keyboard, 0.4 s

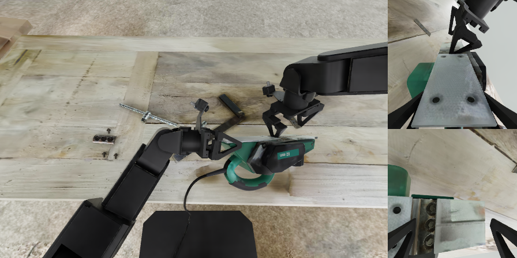R 273 432 248, 15 93 -32, 89 1 45, 99. L 98 414 197, 97 24 7, 24 -79 -56, 74. Base. Camera 547, 0 87 50, 100 0 0

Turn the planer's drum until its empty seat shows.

R> d6 f2 s1 x1 L> x9
